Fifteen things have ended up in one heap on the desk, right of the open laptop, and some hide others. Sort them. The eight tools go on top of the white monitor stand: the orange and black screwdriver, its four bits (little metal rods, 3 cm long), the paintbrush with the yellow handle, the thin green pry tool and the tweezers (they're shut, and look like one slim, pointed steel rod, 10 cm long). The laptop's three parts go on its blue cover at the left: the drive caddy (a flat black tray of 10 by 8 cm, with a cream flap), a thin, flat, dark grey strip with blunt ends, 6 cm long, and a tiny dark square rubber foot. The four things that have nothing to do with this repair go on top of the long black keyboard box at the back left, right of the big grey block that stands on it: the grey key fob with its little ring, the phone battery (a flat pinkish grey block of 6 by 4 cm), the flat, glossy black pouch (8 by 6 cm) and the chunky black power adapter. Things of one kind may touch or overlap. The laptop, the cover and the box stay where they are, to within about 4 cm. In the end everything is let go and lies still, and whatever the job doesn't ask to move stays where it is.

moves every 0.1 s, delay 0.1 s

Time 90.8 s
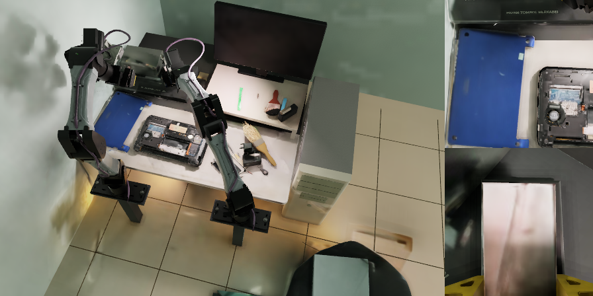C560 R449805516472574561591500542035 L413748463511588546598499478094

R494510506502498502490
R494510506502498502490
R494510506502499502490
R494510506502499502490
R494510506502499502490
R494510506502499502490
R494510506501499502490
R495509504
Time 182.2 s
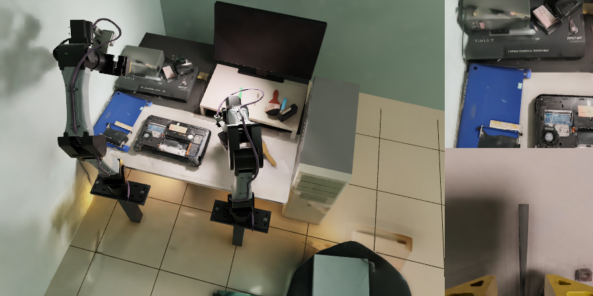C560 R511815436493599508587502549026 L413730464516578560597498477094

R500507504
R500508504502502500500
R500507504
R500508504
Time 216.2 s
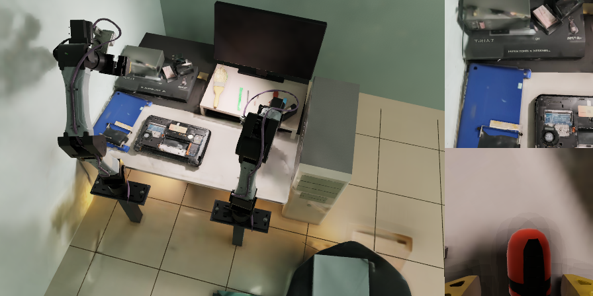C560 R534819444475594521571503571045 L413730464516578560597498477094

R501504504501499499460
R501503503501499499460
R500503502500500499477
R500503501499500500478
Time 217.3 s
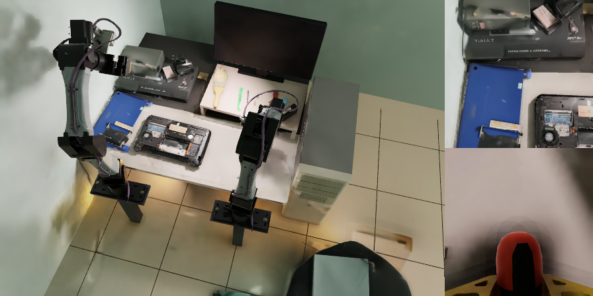C560 R534819444474595520571505571022 L413730464516578560597498477094

R500452510503505498490
R498450512502510497490
R497452512500515497490
R494456513498519497490
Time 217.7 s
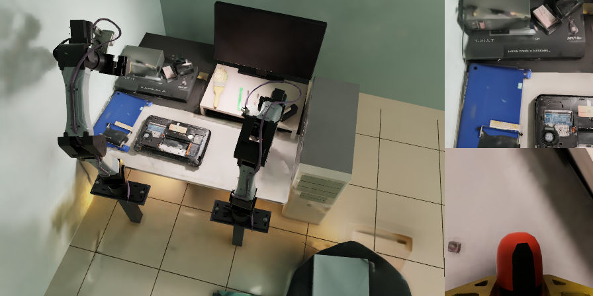C560 R534807447475594523574503567022 L413730464516578560597498477094

R495457514498522497490
R497462513498522497490
R499465512499521496490
R501475507500515496490
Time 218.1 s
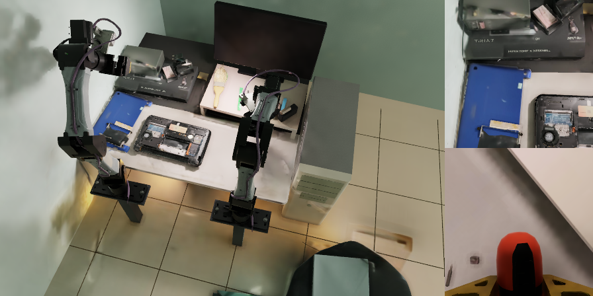C560 R531798450479595523583505555022 L413730464516578560597498477094

R502482505501510496490
R504487503502506497490
R504487505503503496490
R503486506504502496490
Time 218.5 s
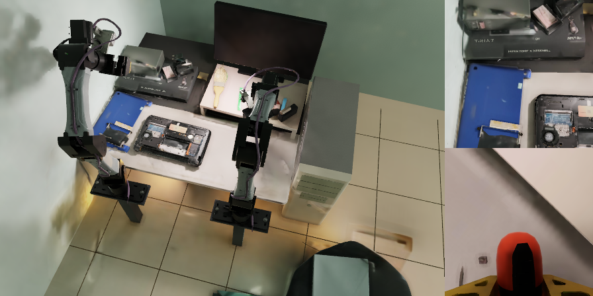C560 R531795451482596521589507545022 L413730464516578560597498477094

R503486507505502496490
R503486507505501496490
R503486508505501496490
R503486508505501496490
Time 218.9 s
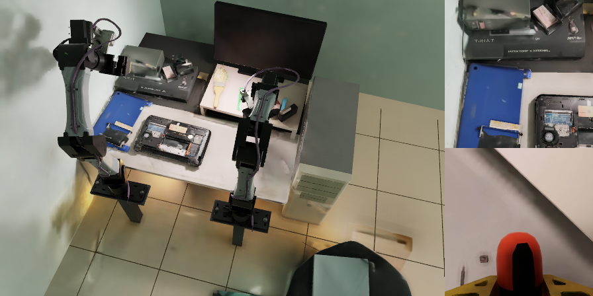C560 R531795450482596521589507544022 L413730464516578560597498477094

R503486508505501496490
R503486508505501496490
R503486508505501496490
R503486508505501496490
R503487507505501497490
R502490505504500497490
R502495503
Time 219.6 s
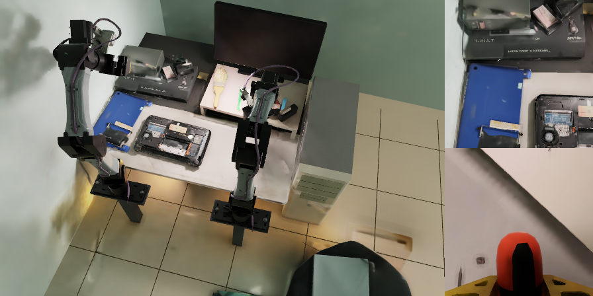C560 R531792451485596524590504544022 L413730464516578560597498477094

R501499502
R501499503
R500500503
R500500503
R500499503
R501499503
R501499503
R501499503
R501499503
R497499509501503500490
R493500515501507500490
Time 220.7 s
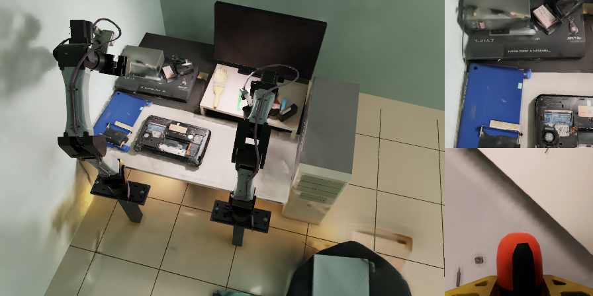C560 R531791452486596525590502544022 L413730464516578560597498477094

R487500526500512500490
R484504533499516500490
R483508538499520500490
R484512537498523500490
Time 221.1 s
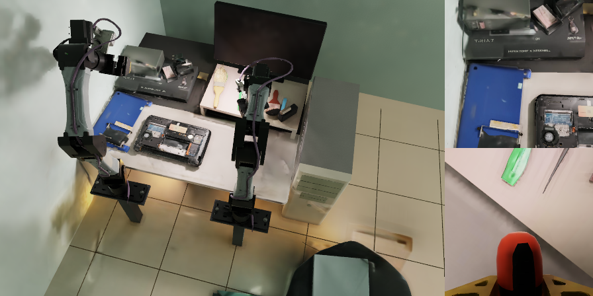C560 R526789459489595528593501536022 L413730464516578560597498477094

R485511537498524500490
R486510539499525500490
R486510540500525500490
R486511538500525500490
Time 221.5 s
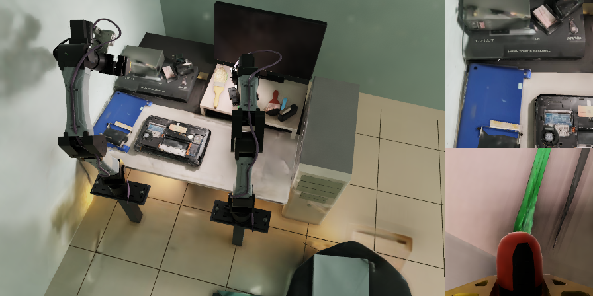C560 R519789471494595530599500517022 L413730464516578560597498477094

R486514538500524500490
R487516537500524500490
R494517524498518499490
R497522519497514499490
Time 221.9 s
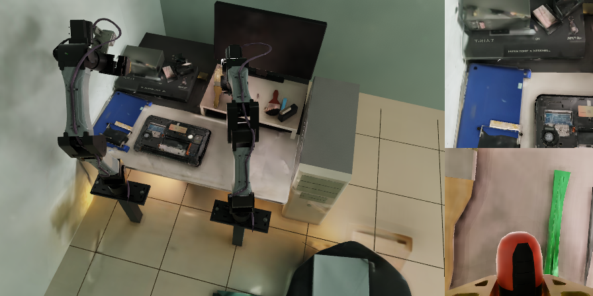C560 R513789483499594534600502497022 L413730464516578560597498477094

R500524517497511499490
R499525519497510499490
R499523514497507498490
R500523511497505498490
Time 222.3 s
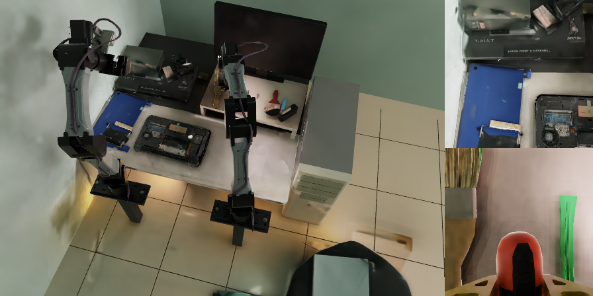C560 R511792489502594534599502487022 L413730464516578560597498477094

R501523508497503498490
R502522509498502498490
R502524509498502498490
R502521508
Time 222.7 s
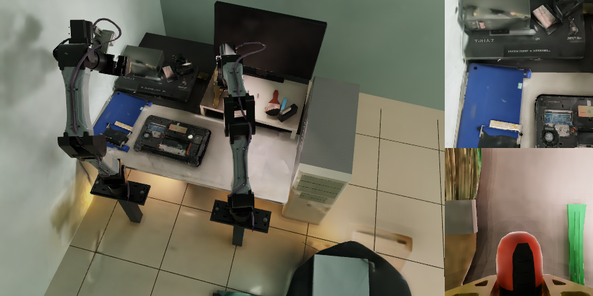C560 R511795491503594533599502484022 L413730464516578560597498477094

R502520508
R502520508
R502522508
R502524506
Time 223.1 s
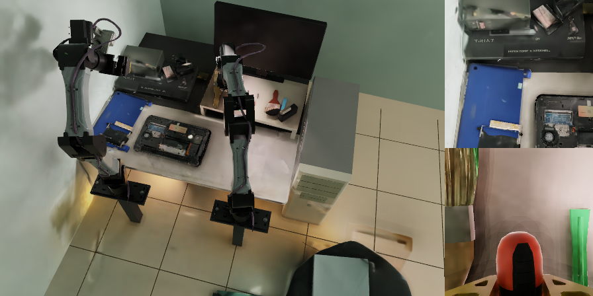C560 R511796492503594533599502484022 L413730464516578560597498477094

R502524505
R502522503497500498490
R502522501497500498490
R502522501497500498490
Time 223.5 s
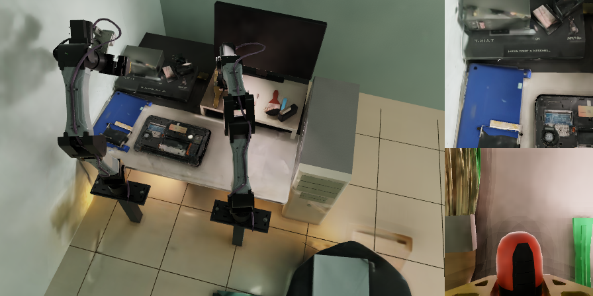C560 R511797493503594534599502484022 L413730464516578560597498477094

R502521501497500498490
R502521501497500498490
R502521500497500498490
R502521500497500498490
R502522500497500498490
R502522500496500498490
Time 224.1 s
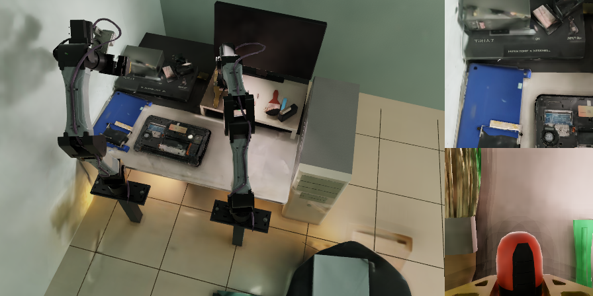C560 R511797493503594535599502484022 L413730464516578560597498477094

R502521500496500498490
R503522499496501498490
R503521499496501498490
R502521499496500498490
R503521499496500498490
R503521499496500498490
R502521499496500498490
R503521499496500498490
R503521499496500498490
R503521499496500498490
R503521499496500498490
R502521499496500498490
R502519499497500498490
R502514499
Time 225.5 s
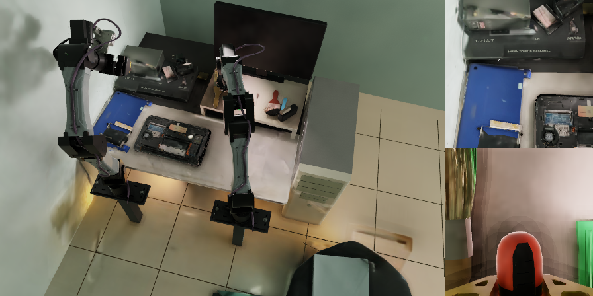C560 R511799493504594533599502484022 L413730464516578560597498477094

R502508500
R501505501
R501505500
R501505500
